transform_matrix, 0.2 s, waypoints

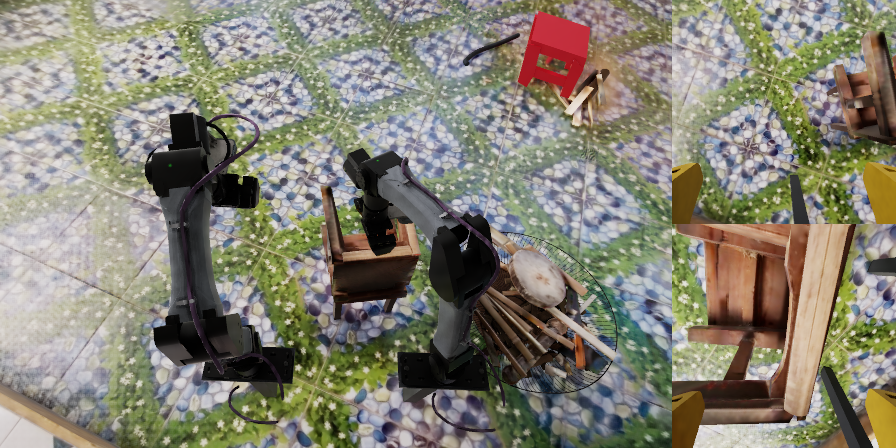R 302 -58 570, 0 -7 -100, -95 -30 2, 93. L 276 270 749, 47 -1 -88, -3 -100 0, 93. Camera -183 43 1398, 52 -1 -85, 3 -100 3
right matrix: 0.302 -0.953 0.001 0.302 -0.951 -0.302 -0.068 -0.058 0.065 0.020 -0.998 0.570; gripper: 0.093
left matrix: 0.880 -0.032 0.473 0.276 -0.030 -0.999 -0.011 0.270 0.473 -0.004 -0.881 0.749; gripper: 0.093

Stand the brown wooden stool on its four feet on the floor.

right matrix: 0.178 -0.983 -0.045 0.289 -0.972 -0.168 -0.166 -0.055 0.156 0.074 -0.985 0.552
